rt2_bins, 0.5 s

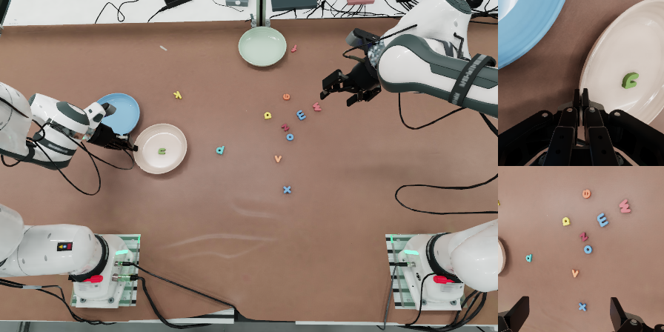R 409 -199 294, 0 41 -91, -2 -91 -41, 89. L 380 475 34, 0 -48 -88, -1 -88 48, 5. Camera -42 22 1037, 33 3 -94, 0 -100 -3

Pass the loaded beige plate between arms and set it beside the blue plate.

0 128 129 128 128 128 128 0 128 128 128 128 129 128 186
